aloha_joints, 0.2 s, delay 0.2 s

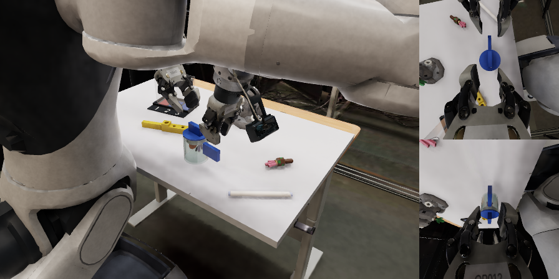R joints -9 -21 -12 -133 161 13 -65, 270 -156 102, 4 25 -97, -99 15 0, 38. L joints 36 -55 -12 -110 31 -29 -45, 292 -49 133, -11 -67 -74, -99 15 1, 39. Camera -253 -539 490, 67 52 -53, 61 -79 0
[0.634, -0.954, -0.212, -1.918, 0.544, -0.514, -0.782, 0.31, -0.160, -0.372, -0.205, -2.317, 2.802, 0.230, -1.133, 0.30]

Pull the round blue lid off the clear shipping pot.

[0.635, -0.957, -0.208, -1.929, 0.556, -0.505, -0.785, 0.30, -0.160, -0.371, -0.204, -2.317, 2.802, 0.231, -1.134, 0.32]
